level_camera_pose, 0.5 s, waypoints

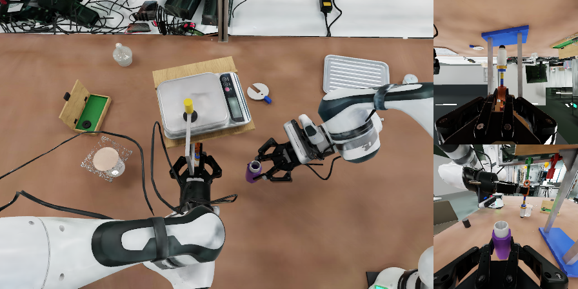R 103 851 304, -87 39 -28, -30 1 95, 40. L -62 756 336, -2 18 98, -100 -1 -2, 22. Camera 1023, -1 91 42, 100 1 0
R526713326413539472470501595040 L484689334498518598400499498022

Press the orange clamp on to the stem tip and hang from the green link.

R526713326413539472470501595000 L485688334499517599400501499000
